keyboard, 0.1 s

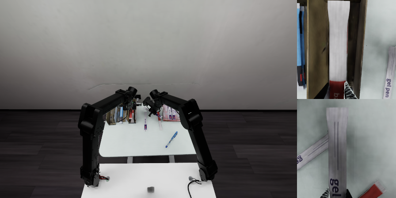R 14 804 529, -27 95 15, 57 3 82, 17. L -156 743 523, -4 95 31, 100 2 7, 17. Camera 863, -2 77 64, 100 3 0

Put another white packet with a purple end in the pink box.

R> d9 r5 s2 e8 x15 L> d1 f15 w9 k2 x14
